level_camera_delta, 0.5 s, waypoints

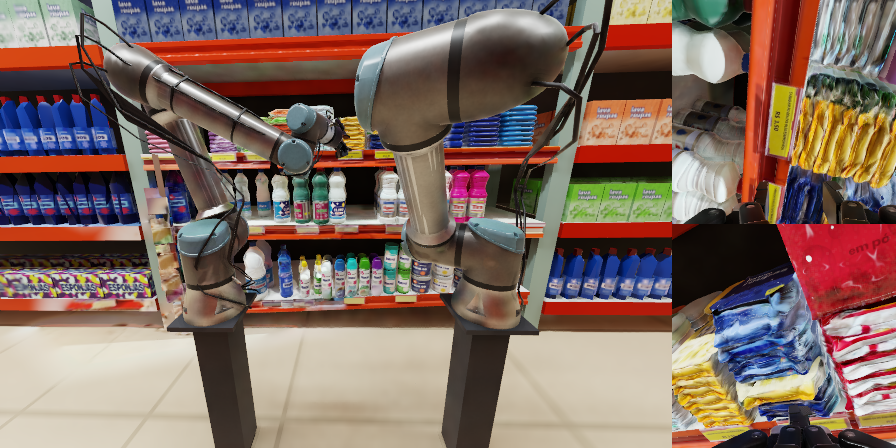R 264 -175 981, -32 43 84, 91 39 14, 0. L 44 -67 966, 45 15 88, -12 -96 23, 43. Camera -49, 0 25 97, 100 2 0

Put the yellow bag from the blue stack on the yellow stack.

R500500500528473461501 L625416506527511512501
